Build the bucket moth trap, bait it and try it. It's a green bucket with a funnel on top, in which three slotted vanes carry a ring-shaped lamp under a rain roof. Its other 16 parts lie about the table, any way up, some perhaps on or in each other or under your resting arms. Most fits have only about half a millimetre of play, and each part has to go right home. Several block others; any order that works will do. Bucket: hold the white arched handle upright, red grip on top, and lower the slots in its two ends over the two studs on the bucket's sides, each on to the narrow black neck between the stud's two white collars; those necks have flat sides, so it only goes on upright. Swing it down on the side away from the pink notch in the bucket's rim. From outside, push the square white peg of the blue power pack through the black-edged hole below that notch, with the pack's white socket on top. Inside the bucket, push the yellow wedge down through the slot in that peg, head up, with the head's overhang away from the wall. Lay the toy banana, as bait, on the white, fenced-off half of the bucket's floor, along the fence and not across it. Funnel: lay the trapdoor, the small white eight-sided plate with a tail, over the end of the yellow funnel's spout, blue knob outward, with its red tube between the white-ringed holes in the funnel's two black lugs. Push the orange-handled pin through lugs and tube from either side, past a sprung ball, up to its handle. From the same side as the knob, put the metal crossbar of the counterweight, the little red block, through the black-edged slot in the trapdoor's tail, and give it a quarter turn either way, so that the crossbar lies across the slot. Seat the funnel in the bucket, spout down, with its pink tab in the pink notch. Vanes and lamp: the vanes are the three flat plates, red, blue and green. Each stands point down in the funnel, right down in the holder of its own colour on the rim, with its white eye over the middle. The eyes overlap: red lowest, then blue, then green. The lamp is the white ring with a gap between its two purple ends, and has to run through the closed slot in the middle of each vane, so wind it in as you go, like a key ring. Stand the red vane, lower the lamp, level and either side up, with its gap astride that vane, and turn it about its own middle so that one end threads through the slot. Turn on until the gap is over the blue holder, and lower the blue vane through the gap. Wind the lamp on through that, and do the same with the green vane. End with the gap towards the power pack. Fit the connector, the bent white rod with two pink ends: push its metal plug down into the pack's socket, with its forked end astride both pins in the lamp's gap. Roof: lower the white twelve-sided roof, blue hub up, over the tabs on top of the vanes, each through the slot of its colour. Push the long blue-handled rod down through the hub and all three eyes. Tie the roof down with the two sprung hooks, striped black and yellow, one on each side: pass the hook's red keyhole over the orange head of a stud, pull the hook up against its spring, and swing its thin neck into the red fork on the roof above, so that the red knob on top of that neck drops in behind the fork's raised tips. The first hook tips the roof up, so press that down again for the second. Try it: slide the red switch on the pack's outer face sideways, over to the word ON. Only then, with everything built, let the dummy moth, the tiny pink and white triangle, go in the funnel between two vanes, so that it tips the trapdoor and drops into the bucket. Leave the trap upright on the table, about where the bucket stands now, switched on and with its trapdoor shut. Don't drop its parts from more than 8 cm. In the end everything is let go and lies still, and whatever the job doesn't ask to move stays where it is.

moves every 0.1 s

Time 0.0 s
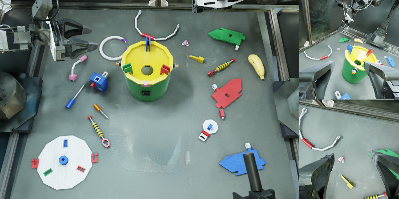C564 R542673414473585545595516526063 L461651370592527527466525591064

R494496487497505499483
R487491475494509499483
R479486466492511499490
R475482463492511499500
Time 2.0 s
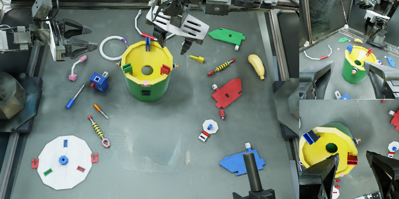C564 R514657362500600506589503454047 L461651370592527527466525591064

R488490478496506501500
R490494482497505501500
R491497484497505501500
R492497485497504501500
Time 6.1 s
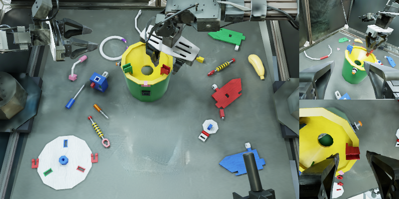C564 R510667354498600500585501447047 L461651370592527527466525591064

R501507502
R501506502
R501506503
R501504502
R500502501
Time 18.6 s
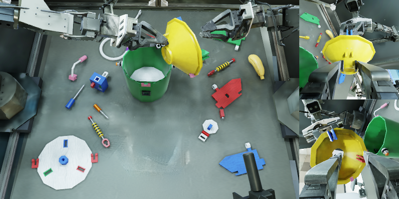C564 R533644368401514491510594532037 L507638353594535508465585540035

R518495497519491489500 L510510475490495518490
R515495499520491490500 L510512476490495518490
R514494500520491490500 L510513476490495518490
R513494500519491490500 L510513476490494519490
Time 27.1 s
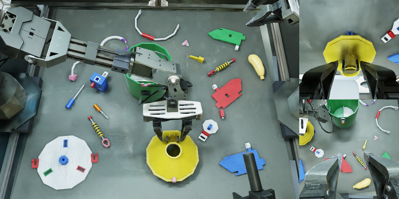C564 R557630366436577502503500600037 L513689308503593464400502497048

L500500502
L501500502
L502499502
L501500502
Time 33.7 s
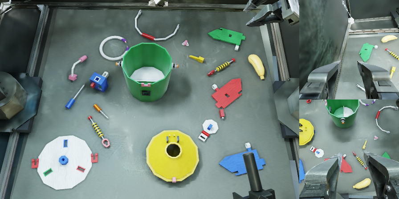C564 R557630366436577502503500600037 L528662424587547516490484598036

L480507490504511509500
L479509490503510509500
L476511488503512510500
L478509489502511509500
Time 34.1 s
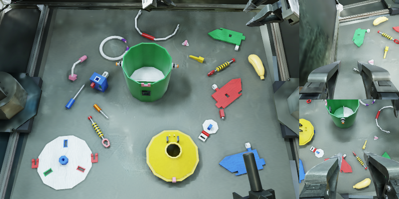C564 R557630366436577502503500600037 L519671422580560505508482598036

L475509492502510509500
L472511491502511511500
L473509490501510510500
L471509491501510510500
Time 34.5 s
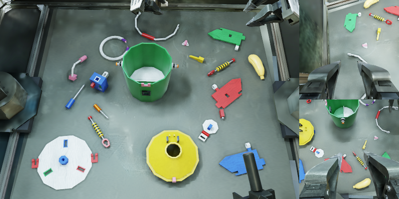C564 R557630366436577502503500600037 L511678420572569497520483596036

L469511491500510511500
L470510491500509511500
L468511491499509511500
L468511490499509511500
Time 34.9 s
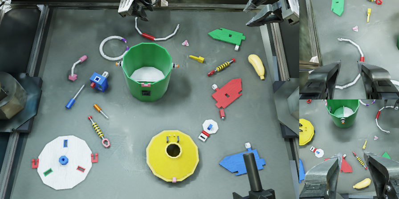C564 R557630366436577502503500600037 L500685419561579489532488594036

L469511492499508510500
L479505493500506507500
L485505492500505506500
L488506492499505505500
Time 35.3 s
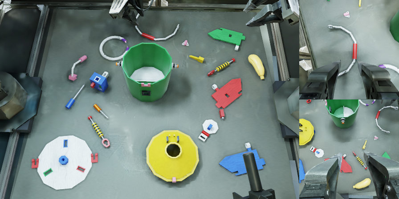C564 R557630366436577502503500600037 L490690417550585484540494591036

L489508492499504505500
L491508492499503503500
L497508493499502502500
L500509494
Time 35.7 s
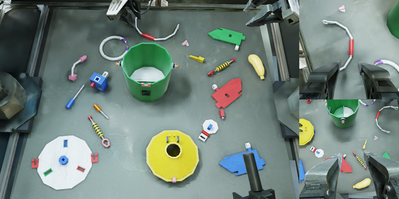C564 R557630366436577502503500600037 L488693416546587482542496590036

L503509494
L505508493
L505507492
L506507491
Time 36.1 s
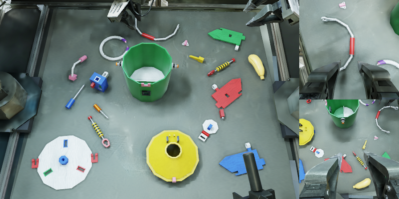C564 R557630366436577502503500600037 L488695417546587483541496591036

L505505491
L505503490
L504501491500503500500
L505501490499503500500
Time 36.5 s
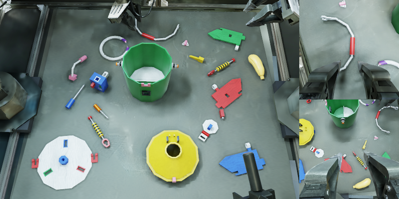C564 R557630366436577502503500600037 L488697417546587483541496591036

L504500490500503500500
L505498491
L503498493
L502499496
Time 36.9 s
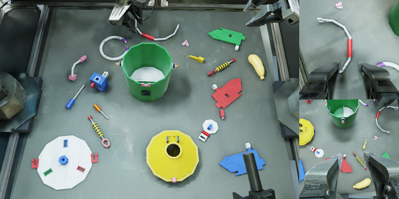C564 R557630366436577502503500600037 L489697415545587481544497590036

L500498498
L500497500
L501497501
L501497500
L500497501
L501497501
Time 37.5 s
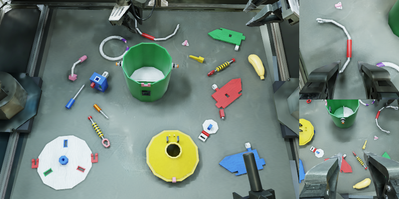C564 R557630366436577502503500600037 L489697415546587481544496590036

L501498501
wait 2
L505505498
L509510497499500499500
L510512496
L508517496
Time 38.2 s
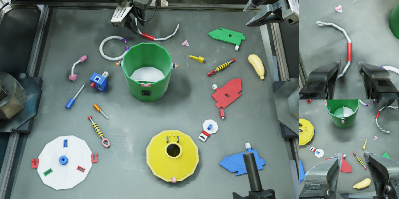C564 R557630366436577502503500600037 L492698414547586481544496590036

L507515499
L506515499
L506512500
L504511501
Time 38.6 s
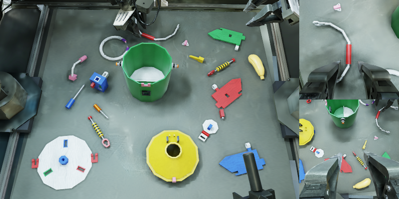C564 R557630366436577502503500600037 L493701413547586481543496590036

L503511501
L503511501
L503512500
L503510500
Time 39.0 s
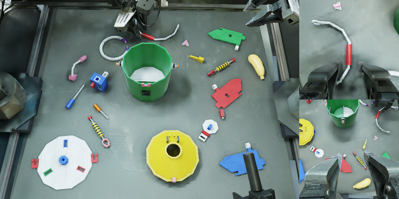C564 R557630366436577502503500600037 L493703413547586481543496590036

L502509500
L502506501
L502506501
L502504501
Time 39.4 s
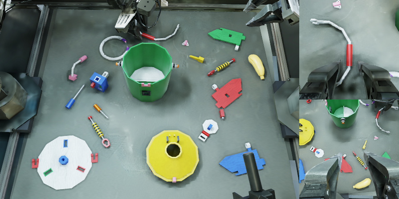C564 R557630366436577502503500600037 L494704413547586481543497590036

L501503500
hold
hold
hold
hold
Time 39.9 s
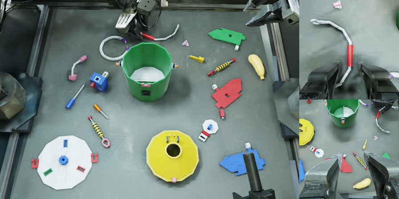C564 R557630366436577502503500600037 L494704413547586481544496590036

L499501500500501500464
L500500499500501500464
L499501500500500500478
L499501500500500500488
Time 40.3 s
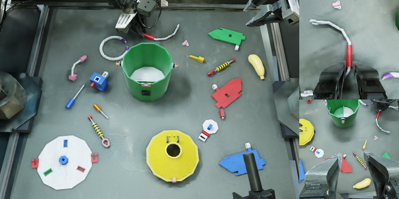C564 R557630366436577502503500600037 L494704413547586480544496590012

L498501500500500501488
L499500500500500500488
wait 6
R495500498503498507495
R491499497506497515495
R489499496507498520500
R489499497507500521500
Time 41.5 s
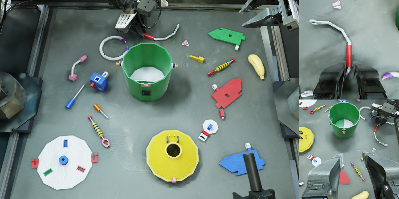C564 R554629364423564505499492600032 L494704413547586480544496589012

R489499497507500521500 L500486499499500500490
R488499498507501521500 L500473498
R489500498506502519500 L503461493495498500490
R489499498506502517500 L507452489492496498490
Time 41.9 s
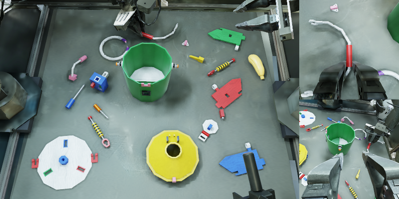C564 R549628364410542511502480598032 L493699410545586476543502590012

R490500496505501514500 L508453488492497498490
R489500494505501512500 L509454485491496497490
R488500494505501512500 L511453481489496497490
R487500493506501512500 L512451478488496497490
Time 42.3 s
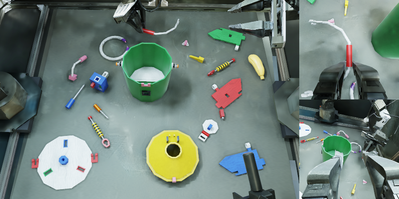C564 R545626362404526514506471595032 L494687404546583467538516591012

R484500493506503510500 L511451477488496497490
R481501493506505507500 L511452476487496497490
R480502492506505505500 L511455478488496497490
R480505493505506498500 L511455477487496497490
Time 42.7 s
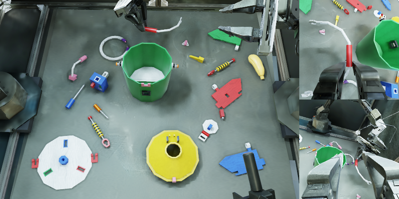C564 R538624360403514521514460591032 L495675396547576456533532589012

R480507493502508492500 L510453476487495497490
R481503493503507490500 L510455478488495496490
R483500493502506487500 L510456477487496496490
R485500494499505486500 L510456476486496497490
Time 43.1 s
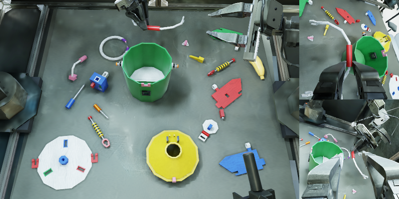C564 R532626358408525530515452586032 L497664387550568446527547584012

R486498494499504487500 L509458476487496497490
R487498494498503486500 L509456476488496496490
R487497493499502485500 L510455474486496496490
R489496493499501487500 L508460475487496497490
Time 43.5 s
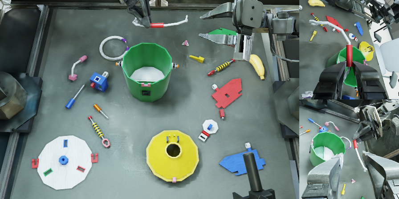C564 R528626357415541534510450586032 L499654380553559439523559577012

R489495493498501487500 L507462472486496497490
R488494494497500485500 L507462470484495497490
R490494495497500488500 L505468474486496497490
R489494494496498487500 L505469472485496498490
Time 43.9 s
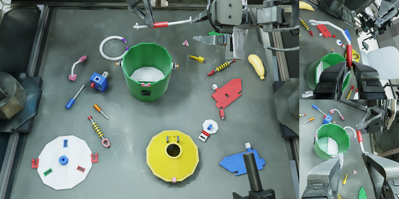C564 R524627355426559532500452588032 L501643371558546433518573566012

R489493494495497486500 L506471471484495498490
R491494497496498489500 L505476476487496498490
R490495499494497490500 L505483477487497498490
R489497500494496489500 L504487478487496498490
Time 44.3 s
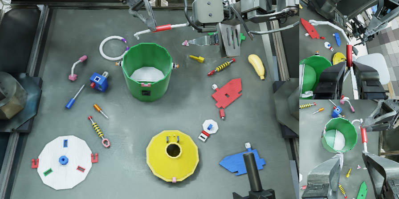C564 R521628353436573525487458590032 L503638363562535429515583554012

R490496501495497491500 L504489482489496498490
R491497502497498496500 L503493483491497498490
R492499503498499499500 L503496486492498499490
R493498504 L503497488493498498490
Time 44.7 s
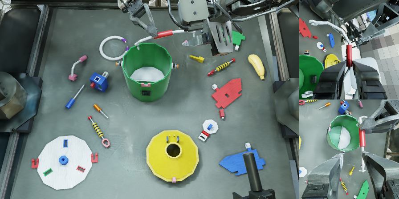C564 R518630353442579519481464591032 L504638358564528428513588545012

R494497505499500501500 L502497490494498498490
R494497505 L502497491495498498490
R494497505 L502496490496499498490
R494497504500500502500 L502498490496499498490
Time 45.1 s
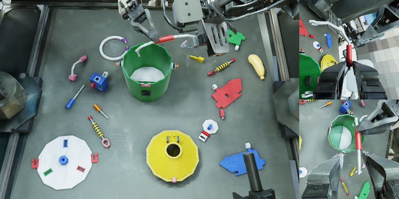C564 R516632353444581518479466592032 L504639355566523428511591540012

R494496504 L501496492496499498490
R496494504 L500495495
R498492504 L501494498
R498491504501500503500 L501494498
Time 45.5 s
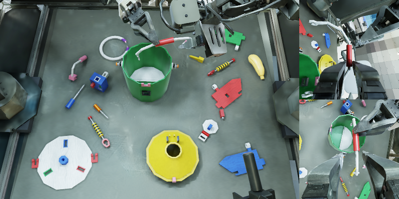C564 R516633353444581517479466592032 L504640354566521428511592538012

R498491504501501503500 L500493499
R498490504501501503500 L500495499
R499492504 L500497499
R500495502 L500499498
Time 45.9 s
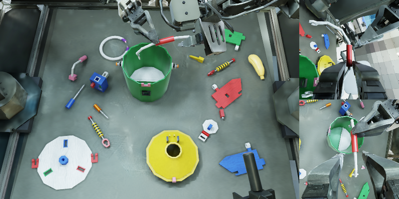C564 R515631354443580518479465591032 L504639354567520428512592537012

R500497501 L500498499
R501497501
hold
hold
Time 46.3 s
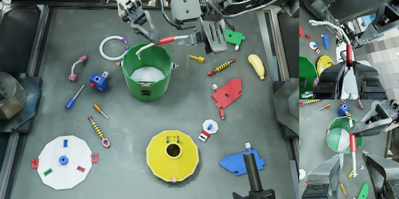C564 R515631354442580518480465591032 L504638354567520428512592537012

hold
hold
R497506503500498502500
R496510506499497503500
R497515506499497501500
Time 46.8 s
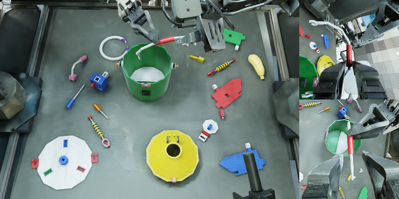C564 R514631355439577517479464591032 L504638354567520428512592537012

R497515504
R497515501
R496516499
R496516500
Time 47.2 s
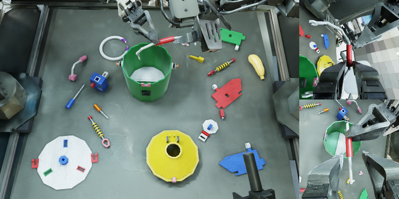C564 R512633356438577516479464591032 L504638354567520428512592537012

R497516500
R498516500
R497515499
R498514499
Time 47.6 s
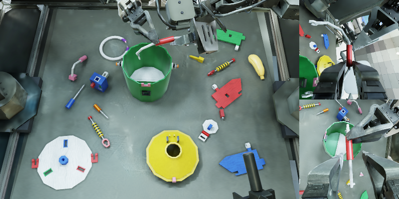C564 R511635357438577516479464591032 L504638354567520428512592537012

R500512500
R501510499
R502510499
R502511499
R502509500
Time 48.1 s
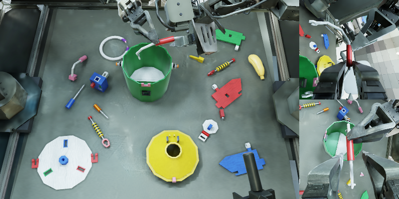C564 R511636357439577516479464591032 L504638354567520428512592537012

R501507499
R500504499
R500503500
hold
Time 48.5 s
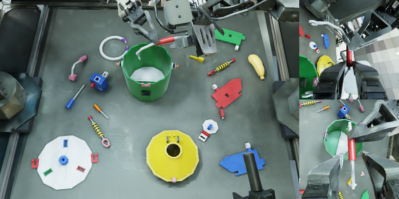C564 R511637357440578516478465591032 L504638354567520428512592537012

hold
hold
hold
R500499500500500501468
R500500500501500500468
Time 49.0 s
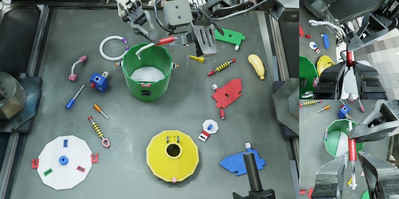C564 R511638357440578516478465591019 L504638354567520428512592537012

R500500500500500500482
R500499500500500500489
R501499501500501500489
R500499500501500500489
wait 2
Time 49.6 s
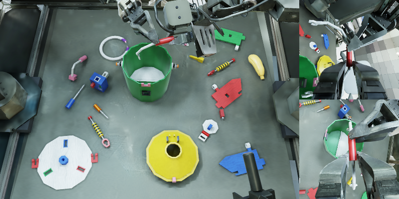C564 R511638357440578516478465591012 L504638354567520428512592537012

hold
hold
hold
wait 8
L500501500501501500514
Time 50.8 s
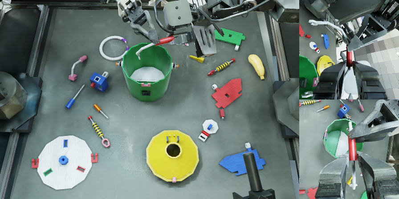C564 R511638357440578516478464591012 L504638354567520428512592538013

L500500500500501500514
L500500500500500500511
hold
hold
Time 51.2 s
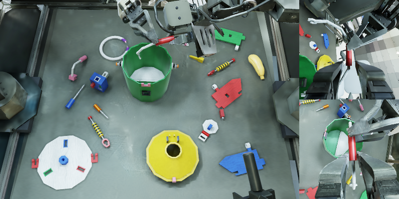C564 R511638357440578517478464591012 L504638354566520428512592537025

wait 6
L491497509501500500500
L482494517
L471492520507500500500
L465491520513499500500
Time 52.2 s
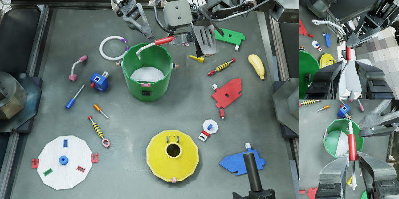C564 R511638357440578516478464591012 L499636358566524429513590542025

L462494511517499502500
L462497505520499502500
L464500501521498503500
L465501500522498503500
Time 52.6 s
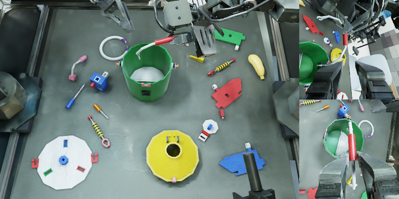C564 R511638357440578516478464591012 L487633359566540437512577562025

R494501502493504502490 L466502500522498503500
R487502503487508505490 L467503500521498503500
R482503507483511507490 L468503500521498504500
R481503508482511507490 L469504501521497504500
